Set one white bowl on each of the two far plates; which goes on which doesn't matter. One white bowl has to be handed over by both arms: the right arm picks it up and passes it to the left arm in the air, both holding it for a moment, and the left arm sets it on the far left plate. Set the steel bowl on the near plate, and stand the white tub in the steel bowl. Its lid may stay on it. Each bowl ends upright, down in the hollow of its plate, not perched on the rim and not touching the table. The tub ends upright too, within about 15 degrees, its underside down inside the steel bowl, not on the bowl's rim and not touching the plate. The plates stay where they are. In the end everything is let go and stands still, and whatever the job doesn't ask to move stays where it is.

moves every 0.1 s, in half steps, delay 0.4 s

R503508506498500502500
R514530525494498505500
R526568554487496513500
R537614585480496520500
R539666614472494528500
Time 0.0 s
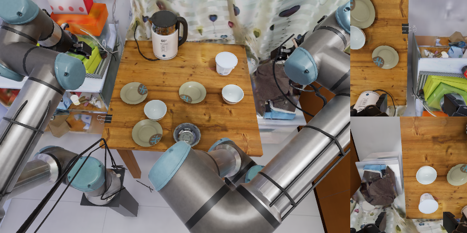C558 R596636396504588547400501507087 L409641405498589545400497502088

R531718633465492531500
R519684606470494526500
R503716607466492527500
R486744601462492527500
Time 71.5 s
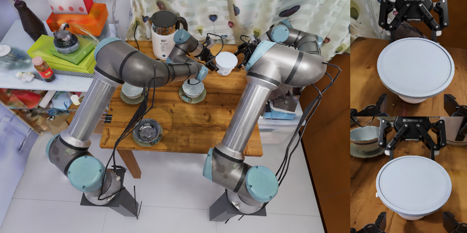C558 R584730487432572490485500599087 L561730482569572510515500401088

R490506497 L508504503
R490504497 L506504502
R490504497 L506504502
R490504497 L506504500
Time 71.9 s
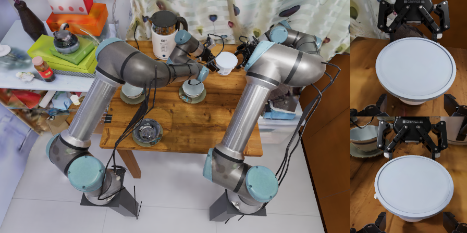C558 R583731486432572490485500599087 L562731482569572510515500401088

R490504497 L506504500
R490506497 L506506500
R490506497 L506506500
R490506497 L506506502
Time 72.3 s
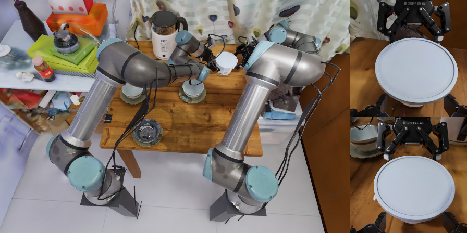C558 R582731486432572490485500599087 L563731483569572510515500401088

R490504497 L506504502
R492504497 L506504502
R494502498 L504502500
R496502498
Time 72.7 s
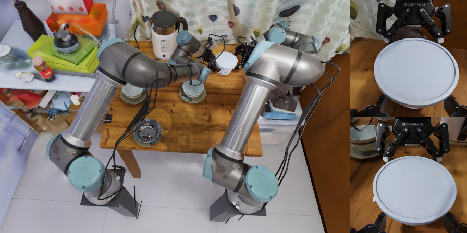C558 R581732486432572490485500599087 L564732483569572510515500401088

R496502498
hold
hold
hold
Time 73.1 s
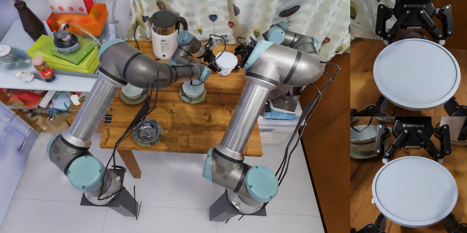C558 R581732486432572490485500599087 L565732483569572510515500401088

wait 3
R500500500500500500487 L500500500500500500487
R502500500500500500487 L500500500500500500487
R502500500500500500487 L500500500500500500487
R502500500
R500500500
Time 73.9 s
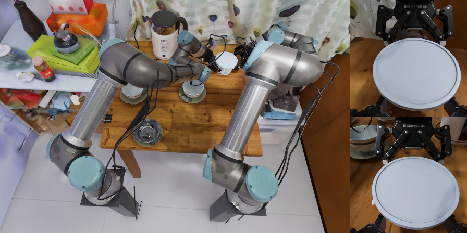C558 R580732486432572490485500599087 L565732483569572510515500401088

hold
R498490498 L498490500
R496480496 L496480498
R487462487 L487462489
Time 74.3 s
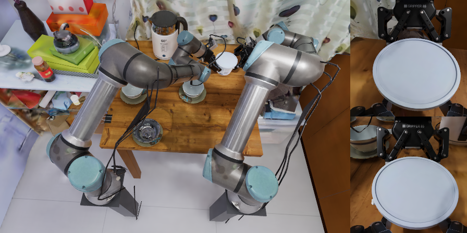C558 R580732486432572490485500599075 L565732483569572510515500401075

R480448480 L480444480
R465434465 L465428467
R452424452 L454418454
R441420441 L442414443
R433418432 L435412436
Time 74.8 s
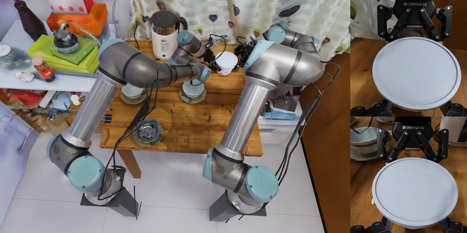C558 R580730485432572490485500599075 L564731482569572510515500401075

R430420428 L429414430
R426422424 L426414428
R426426424 L426420426
R426430424 L426422428
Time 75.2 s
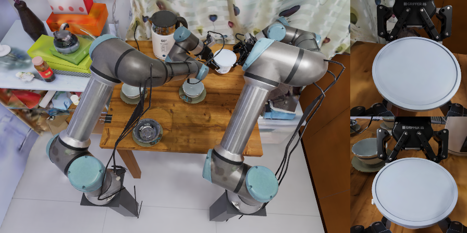C558 R574720479432572490485500599075 L558721476568572510515500401075

R443446441 L442440443
R457462458 L457456460
R474478474 L474472476
R485488487 L485482489
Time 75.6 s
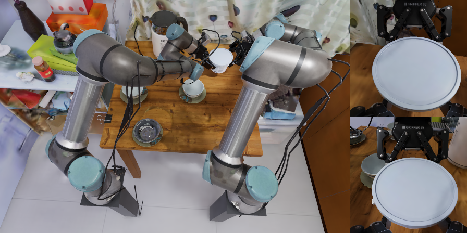C558 R567712472432572490485500599075 L551713468568572510515500401075

R493494493 L492488495
R496498496 L496492500
L498494500
L498494502
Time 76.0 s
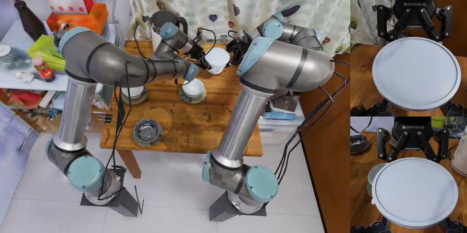C558 R561707466432572490485500599075 L545707462568572510515500401075

L498494502
L500496502
hold
hold
hold
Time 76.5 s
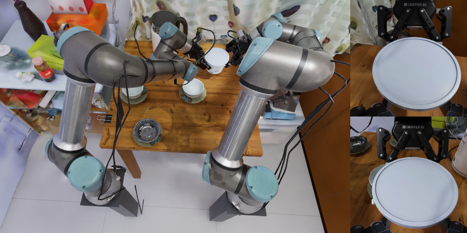C558 R560706465432572490485500599075 L545706462569572510515500401075

R491500491 L493500493
R481500482500502502500 L483500485500502500500
R474500474 L476500476
R468500469 L470500471
R467500467500504500500 L468500469500504500500
R467500465 L467500467
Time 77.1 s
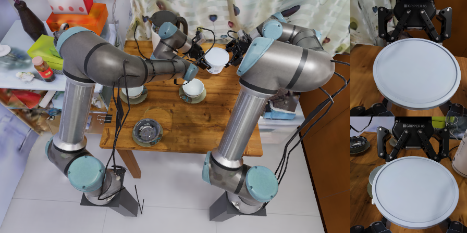C558 R560706465432572490485500599075 L544706462569572510515500401075

R465502465 L467500467
R465502463500504500500 L467500465500504500500
R472502472 L474500474
R472502472 L474500474
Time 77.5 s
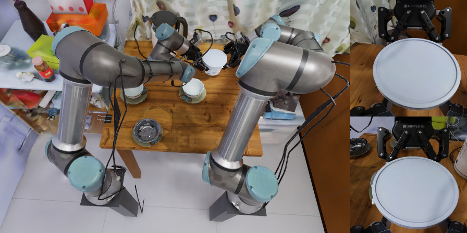C558 R557706461431572491486500599075 L541706459569572510514500401075

R472500472500504500500 L472500474500504500500
R471500467 L470502471
R469500465 L468502469
R467502465498504500500 L467502467500504500500
